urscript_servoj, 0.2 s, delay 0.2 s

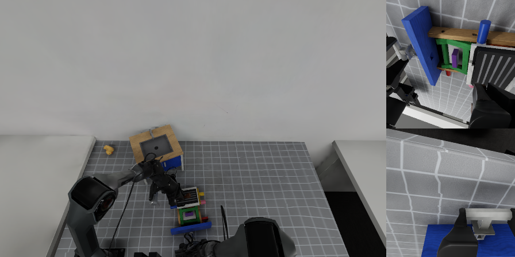R joints 90 106 -40 -36 28 -68, 59 -28 41, 26 5 -96, -16 99 1, 55. L joints -30 111 -58 -46 47 -98, 240 24 102, -16 -53 -84, 97 7 -23, 8. Camera -78 -27 965, 63 1 -78, 1 -100 0
servoj([1.5764, 1.8458, -0.6956, -0.6366, 0.4856, -1.1840]) # right
rq_move(114) # right
servoj([-0.5290, 1.9317, -1.0203, -0.8025, 0.8196, -1.7024]) # left
rq_move(235) # left

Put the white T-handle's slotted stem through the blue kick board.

servoj([1.5543, 1.8440, -0.6931, -0.6379, 0.4848, -1.1974]) # right
rq_move(216) # right
rq_move(255) # left
